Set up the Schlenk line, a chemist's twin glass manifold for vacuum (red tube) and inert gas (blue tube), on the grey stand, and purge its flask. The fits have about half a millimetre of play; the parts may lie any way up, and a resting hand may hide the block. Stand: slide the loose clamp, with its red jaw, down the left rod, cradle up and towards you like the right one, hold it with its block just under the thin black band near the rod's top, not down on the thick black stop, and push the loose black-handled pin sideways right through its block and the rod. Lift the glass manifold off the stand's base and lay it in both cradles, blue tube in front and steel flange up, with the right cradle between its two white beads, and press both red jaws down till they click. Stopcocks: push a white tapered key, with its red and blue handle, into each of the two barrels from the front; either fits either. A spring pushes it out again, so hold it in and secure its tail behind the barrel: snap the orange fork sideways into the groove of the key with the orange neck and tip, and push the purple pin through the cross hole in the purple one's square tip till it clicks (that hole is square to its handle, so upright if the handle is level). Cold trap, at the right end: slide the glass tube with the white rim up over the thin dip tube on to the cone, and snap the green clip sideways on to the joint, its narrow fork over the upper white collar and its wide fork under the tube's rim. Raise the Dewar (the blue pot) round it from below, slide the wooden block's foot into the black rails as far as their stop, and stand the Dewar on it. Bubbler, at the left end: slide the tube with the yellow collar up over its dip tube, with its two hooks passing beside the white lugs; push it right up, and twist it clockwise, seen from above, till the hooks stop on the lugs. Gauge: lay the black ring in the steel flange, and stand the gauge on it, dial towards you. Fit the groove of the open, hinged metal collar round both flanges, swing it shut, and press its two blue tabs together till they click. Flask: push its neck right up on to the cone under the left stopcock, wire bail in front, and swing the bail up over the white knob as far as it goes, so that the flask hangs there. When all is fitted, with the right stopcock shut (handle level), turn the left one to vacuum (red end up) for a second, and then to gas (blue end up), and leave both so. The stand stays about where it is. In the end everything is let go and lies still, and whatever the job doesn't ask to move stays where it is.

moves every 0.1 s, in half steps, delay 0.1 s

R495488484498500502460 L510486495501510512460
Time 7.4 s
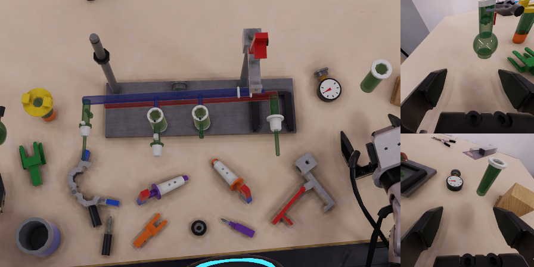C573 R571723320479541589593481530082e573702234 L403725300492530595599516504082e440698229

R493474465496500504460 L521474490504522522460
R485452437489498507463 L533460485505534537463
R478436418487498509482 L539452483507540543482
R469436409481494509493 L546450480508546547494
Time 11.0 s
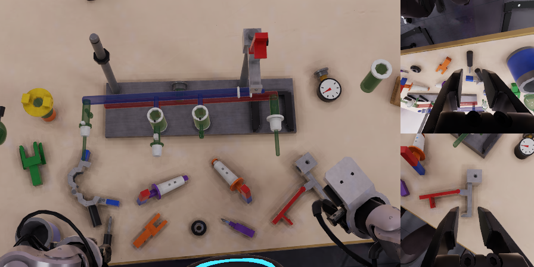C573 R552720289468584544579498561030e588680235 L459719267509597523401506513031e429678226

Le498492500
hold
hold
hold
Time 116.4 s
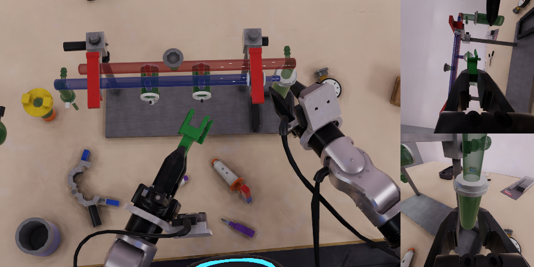C573 R530700330450526582585500552027e580685255 L497687301547494588509600501013e470712222

L578502526497520510490
L572500528499518510490
L576494532501520510490
L556502523499514510490
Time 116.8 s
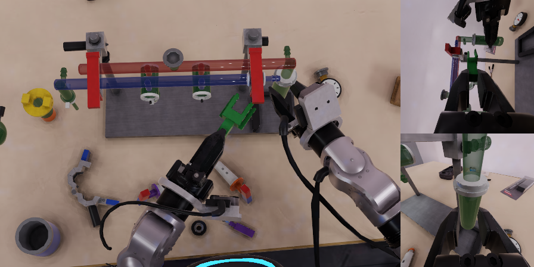C573 R530700330450526582585500552027e580685255 L510686307558497582504600501013e473713233

L545500518499510508490
L529500508500506504490
L518498501
L512496499
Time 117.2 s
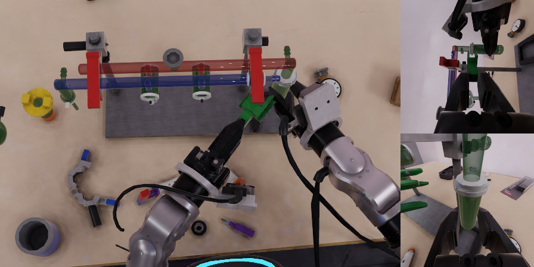C573 R530700330450526582585500552027e580685255 L516687310561500579500600500013e475712238

L510494497
L510494497
L510494497
L508494499
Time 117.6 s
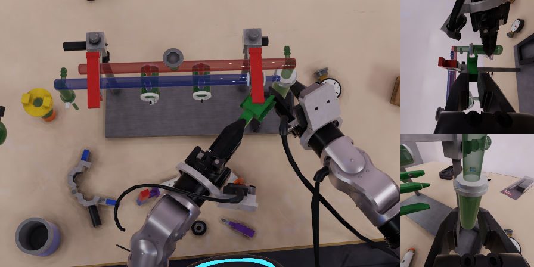C573 R530700330450526582585500552027e580685255 L516687310562500579500600500013e475712239

L506496498
L502500500
hold
hold
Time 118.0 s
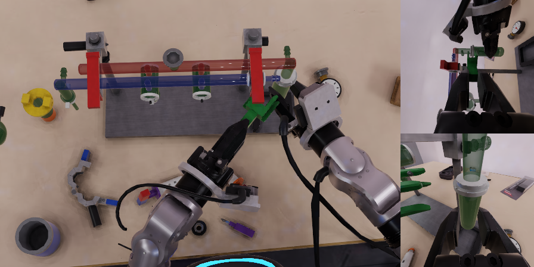C573 R530700330450526582585500552027e580685255 L517686310562500578500600500013e475712239

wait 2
L506500506
L511502511
L513502513
L509502509
Re500500500 L504502504e495498508
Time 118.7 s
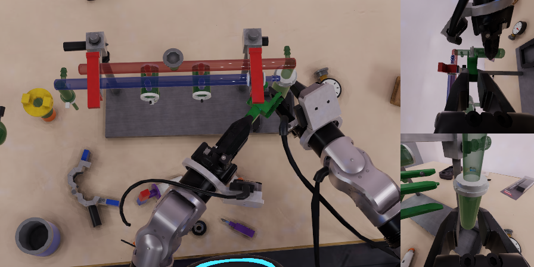C573 R530700330450526582585500552027e580685255 L519686311562499578500600500013e476711240

L506500506
L509500509498502500490
L511502511
L511502511
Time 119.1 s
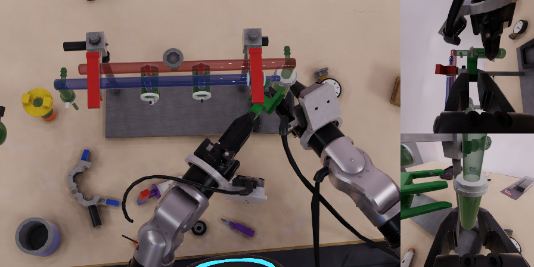C573 R530700330450526582585500552027e580685255 L520687313562500578499600500013e476711242

L507502507
L504500502
hold
hold
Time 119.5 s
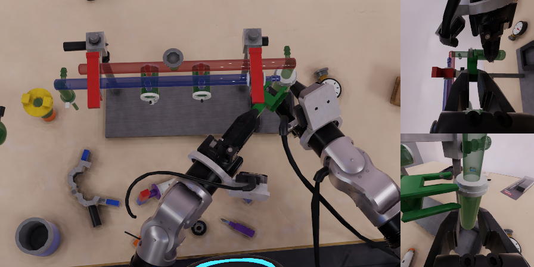C573 R530700330450526582585500552027e580685255 L521687314563501578499600500013e476710243

Re500500500 Le496500502
L502496500
L504496500500498498490
L502496500
hold
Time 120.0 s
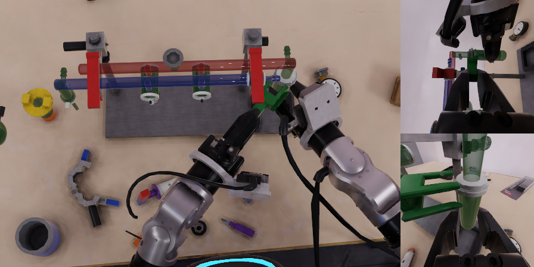C573 R530700330450526582585500552027e580685255 L521687314563500578500600499013e476710243

hold
hold
hold
L498502502
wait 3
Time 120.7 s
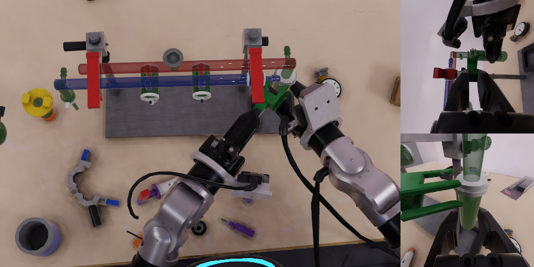C573 R530700330450526582585500552027e580685255 L521687314562500578501600500013e476710243

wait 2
Re500500500 Le496500502
L504500504
L507500509
L511498513
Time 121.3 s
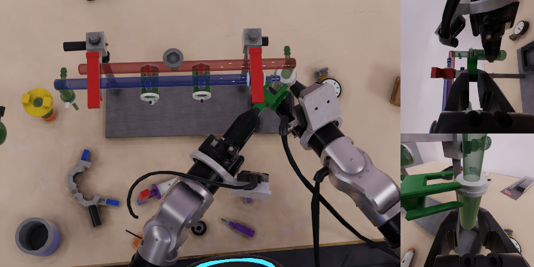C573 R530700330450526582585500552027e580685255 L521687315562500578500600499013e476710244

L513498513
L509498509
Re500500500 L504500504e495498508
L506500506
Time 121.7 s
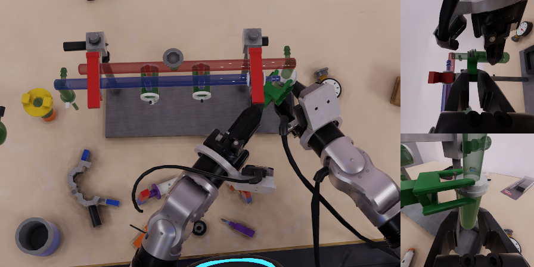C573 R530700330450526582585500552027e580685255 L523687316562500578501600500013e477710246

L509500509
L507500509
L504500504
hold
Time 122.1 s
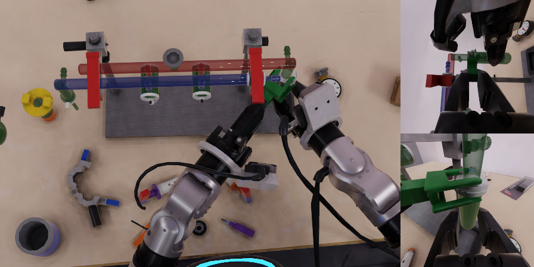C573 R530700330450526582585500552027e580685255 L524687318562500578500600500013e476709247

hold
hold
L506500504
L509500509
Re500500500 L507500509e501496508
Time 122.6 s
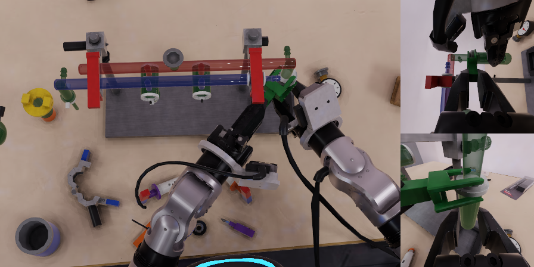C573 R530700330450526582585500552027e580685255 L524687318562500578500600500013e477709247

L506500506
L506500506
L507500509
L507500511
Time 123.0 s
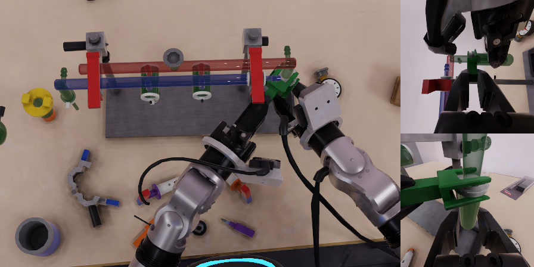C573 R530700330450526582585500552027e580685255 L525687319562500578500600500013e477708249

L507500511
L506500506
L504500504
hold
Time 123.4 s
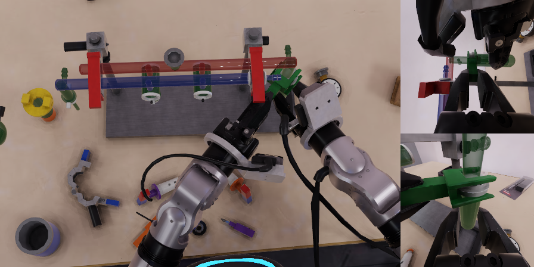C573 R531700330451526583586500551027e580685255 L526687320562500578500600500013e477708250

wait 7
R498500500500500500514 L500500500500500500514
R500500500500500500512 L500498500500500500512
R502502500500502500509 L500498500500500500509
R512532499491504493500
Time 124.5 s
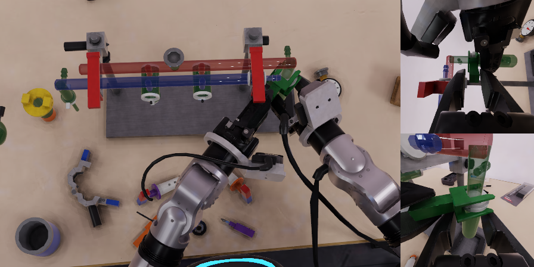C573 R529696330448521583585500553037e580684255 L526687321562500579500600500024e478708250

R512530499491504493500
R510526499492504495500
R506518498494502498500
R504508500
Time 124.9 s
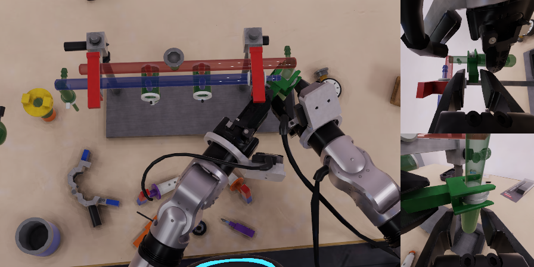C573 R530699330449525583585500552037e580685255 L526687321562500579500600500024e478708250

hold
hold
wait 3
R507510487 L487500485500500500507
R516522473 L476500470500500500507
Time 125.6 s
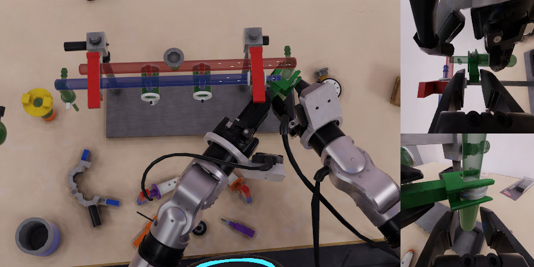C573 R531700330450526583586500552037e580685254 L526687320562500579500600500026e477708249

R516536453504496496500 L466500453
R511536443513494493500 L462498443
R485528441527482484500 L458524428487508481500
R460520443538470475500 L458548418477512466500
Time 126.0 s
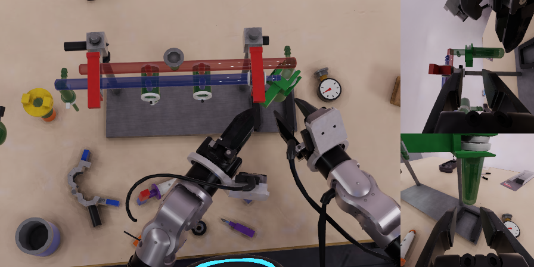C573 R534708322450526582585497553037e583686248 L519689312561501579501600497030e473711241

R454512448543458467500 L438546421470512453500
R462516449543452463500 L419530429470510451500
R475516458541450461500 L400502442472504452500
R481514460539450461500 L392484449474500454500
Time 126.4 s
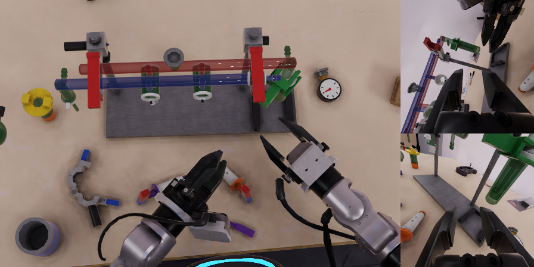C573 R527710313433517572564464568037e583687245 L504699297565502576528593474030e463711222

R487512465537448459500 L383464459471496456500
R490508469537448461500 L380458464469494459500
R494508471535448459500 L384454471467490459500
R496508472533450459500 L387460477463488461500
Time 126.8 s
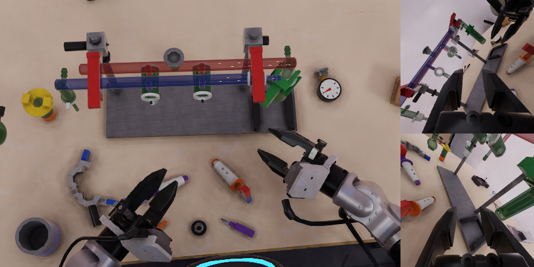C573 R525711309419519555534438571037e583686247 L487695291563500577548579461030e455706213

R498510474531452460500 L399474488455486464500
R498510476529454462500 L406488496447484466500
R500510478529456460500 L433514505438482471500
R498510476530454456500 L457534513434482475500
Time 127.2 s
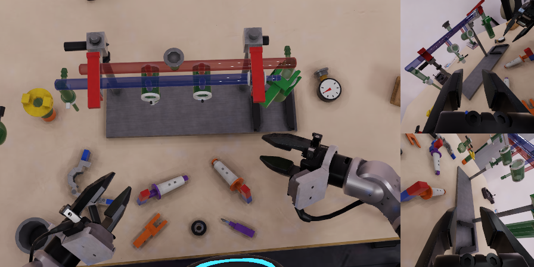C573 R524711305411532533493419558037e582683253 L469691290557512581567550446030e446699210

R498510476530454454500 L487556513431484484500e448462526
R500510478530454452500 L503570510428484492500e446462542
R500512478530456452500 L523586494425486504500
R500512478530458450500 L532594480425488510500
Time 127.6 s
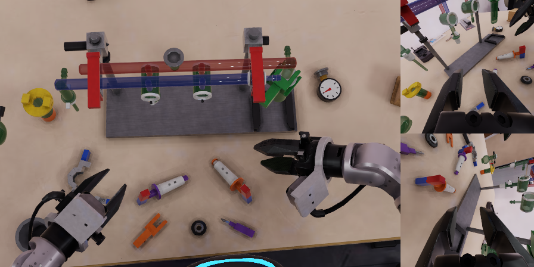C573 R523711302416551516456417534037e580680258 L471700292553540575574522436030e439695217

R498512476530458450500 L529596458428490518500
R496510478530456450500 L524594446432494525500
R496510478530456450500 L508586422433496533500
R494510475530458450500 L496578403431500539500e473452556
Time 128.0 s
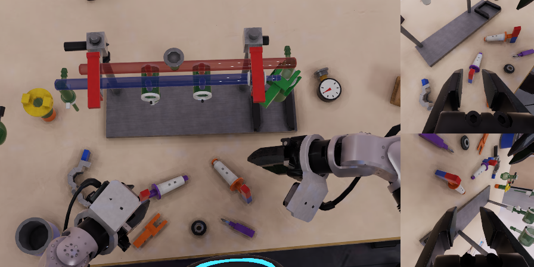C573 R523711300432572508428431503037e578676262 L477713286543570557575508434030e436692230

R494510475530460452500 L482556400439504533500
R494508477528462456500 L477528416452500522500
R494508477530460456500e480496522 L478508446469498514500
R494508475530458454500e476496524 L479498466481496511500
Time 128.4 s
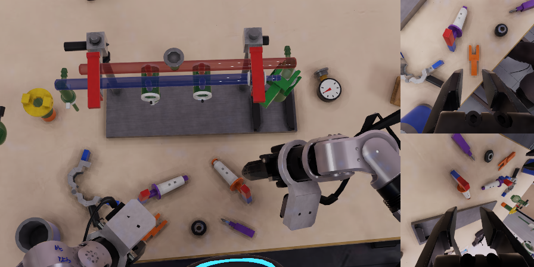C573 R521712296450586508415453475037e576673266 L474720271530589533571503429030e431683235

R496506474532456452500 L487496485492496503500
R498504476534456453500 L494498496
R500506478527464462500 L498498506
R499506482520472470500 L493496511e496468498
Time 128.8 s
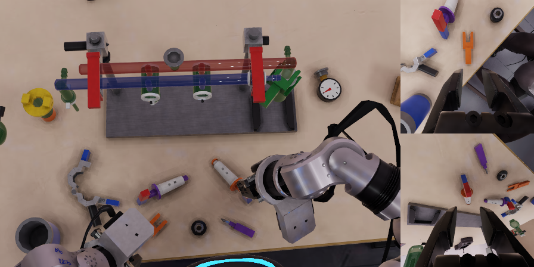C573 R520712292471594516417484446037e572671271 L473720267528592527570499429030e429675234

R501506486514482479500 L491496509e494460498
R501504488509484485500 L491498509
R502504494505492492500 L497500508
L494500506
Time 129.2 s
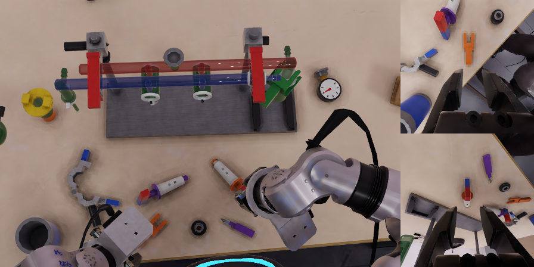C573 R520712290481596522423499436037e569670273 L473719267528592527571499430030e428671234

L494500504
hold
hold
hold
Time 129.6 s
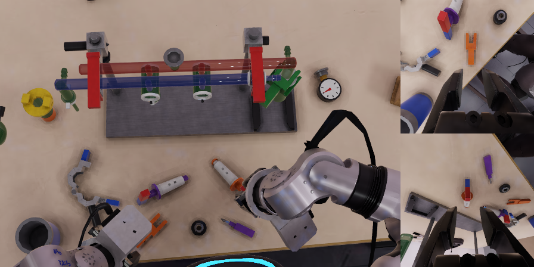C573 R520712290481596522424500435037e569670273 L472719268527592528572500430030e428671234

hold
hold
R498520502498500500489 L502516504
R498534504498498500489 L505530508
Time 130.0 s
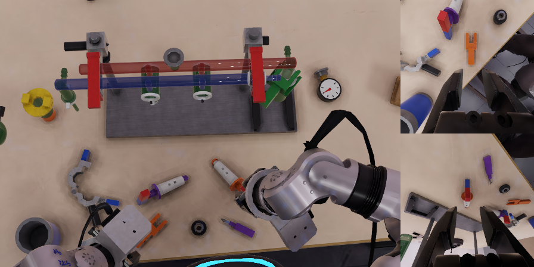C573 R520713290481596522424500434032e569671273 L472720268528592528572500430030e428672234

R498538506500498500494 L505538508
R499522508 L500526504
R497516508 L500520504e504508506
R497516508 L502518504e502506506
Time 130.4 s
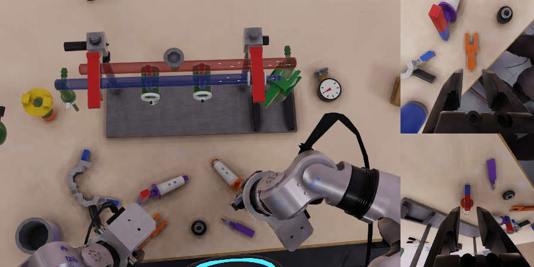C573 R520719291482596521425500434027e568675272 L473725269527592528572500430031e429677235

R498518506 L504520504
R498514506 L504518502
R498510504 L504514502
R498512504 L504514502
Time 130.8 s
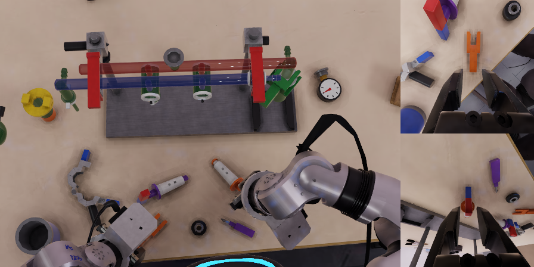C573 R519722291482596521425501434027e568677272 L473728270527592528572500431031e430678236

R498514504 L504514502
R498512504 L504512500
R498504504 L502508498
hold
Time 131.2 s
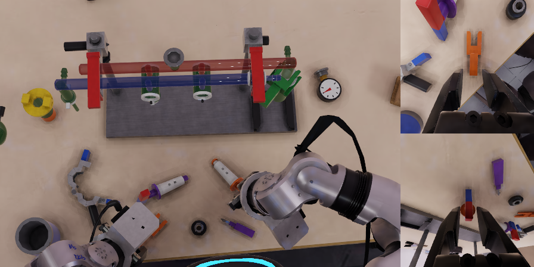C573 R519724292482596522425501434027e567678272 L474730271527592528572500431031e430680236

hold
hold
hold
R498498502 L504500498
R498498502498502500500 L504500498
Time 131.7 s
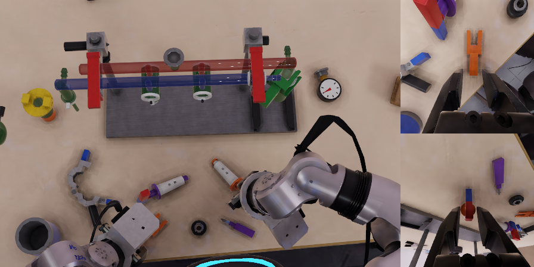C573 R519724292481596522425500434027e567678272 L474730270527592528572500431031e430680236

L504498498
hold
hold
hold
